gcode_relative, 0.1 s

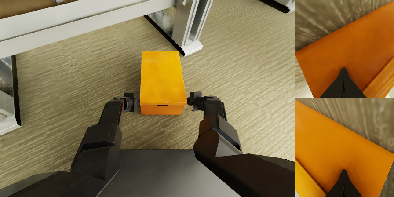R 601 -193 104, 52 56 -65, -78 0 -63, 0. L 598 73 101, 52 -56 -64, 78 1 62, 0. Base. Camera 220 25 777, 50 0 -87, 0 -100 0

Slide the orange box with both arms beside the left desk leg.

T1 G91 G1 X-0.4 Y2.8 Z-0.6 A-0.3 B-0.2 C-0.1 S0.0
T2 G91 G1 X0.0 Y-3.4 Z-0.2
